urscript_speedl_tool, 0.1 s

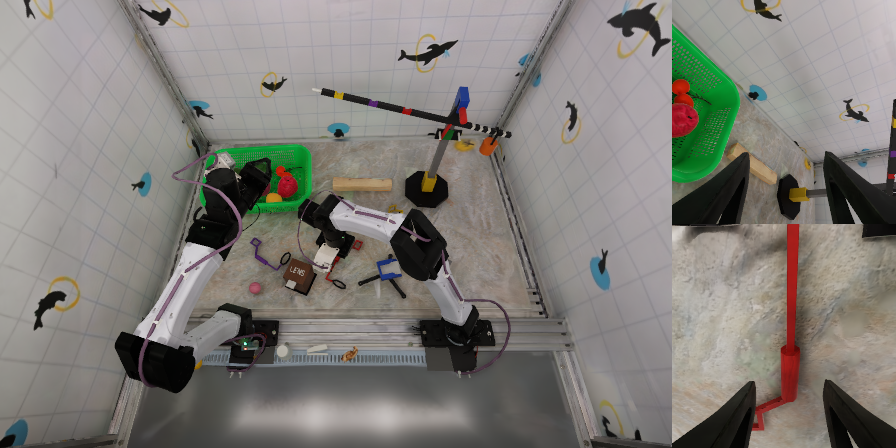R -27 904 414, 6 100 0, -90 6 43, 41. L -209 618 524, 25 25 94, 54 -84 8, 45. Camera 945, -3 87 50, 100 4 0

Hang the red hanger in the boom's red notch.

speedl(in_tool([-0.001, 0.004, 0.028, 0.00, 0.00, 0.00]), a=5) # right
rq_move(149) # right
speedl(in_tool([0.000, 0.000, 0.000, 0.00, 0.00, 0.00]), a=5) # left
rq_move(136) # left
